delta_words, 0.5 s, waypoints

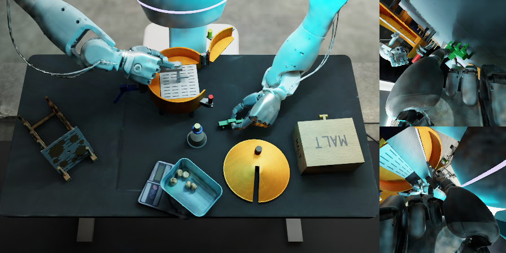R -73 1012 697, 49 70 52, -68 -6 73, 13, tips -43 -85 196, -41 -106 196, -24 -78 97, -3 -79 92, 16 -86 82. L 138 1190 578, -81 58 -9, 14 4 -99, 11, tips -41 87 191, -41 107 190, -24 80 99, -4 81 93, 15 86 83. Camera 1223, 0 91 43, 100 0 0

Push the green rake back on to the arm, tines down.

R right 0 close 6m500500500 L right 2 up 38 away 27 cw 1 tipright 1 close 11l500500500
